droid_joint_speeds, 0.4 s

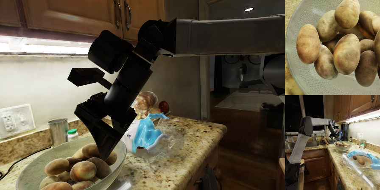R joints 23 119 124 -56 3 2, 468 187 179, 59 18 -78, 32 -95 2, 74. Camera 240 405 343, 52 -84 -17, -86 -51 -9

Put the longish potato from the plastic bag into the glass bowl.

[0.00, 0.00, 0.00, 0.00, 0.01, -0.01, 0.01]
